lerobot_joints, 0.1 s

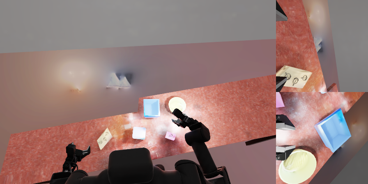R joints 14 -37 -2 -122 13 46 51, 395 -314 142, 48 32 -82, 75 -64 19, 34. L joints 53 13 24 -132 12 22 -23, 257 336 138, 79 -18 -59, -24 -97 -1, 107. Camera 37 -30 1344, 43 -2 -90, -6 -100 0
{"right_j1.pos": 14.3, "right_j2.pos": -37.4, "right_j3.pos": -2.4, "right_j4.pos": -121.6, "right_j5.pos": 12.7, "right_j6.pos": 45.9, "right_j7.pos": 51.1, "right_grip.pos": 32, "left_j1.pos": 52.7, "left_j2.pos": 12.6, "left_j3.pos": 23.7, "left_j4.pos": -132.2, "left_j5.pos": 11.6, "left_j6.pos": 22.4, "left_j7.pos": -23.2, "left_grip.pos": 100}

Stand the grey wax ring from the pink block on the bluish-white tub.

{"right_j1.pos": 18.1, "right_j2.pos": -43.1, "right_j3.pos": 0.4, "right_j4.pos": -124.6, "right_j5.pos": 15.5, "right_j6.pos": 44.1, "right_j7.pos": 53.2, "right_grip.pos": 32, "left_j1.pos": 52.7, "left_j2.pos": 12.6, "left_j3.pos": 23.7, "left_j4.pos": -132.2, "left_j5.pos": 11.6, "left_j6.pos": 22.4, "left_j7.pos": -23.2, "left_grip.pos": 100}
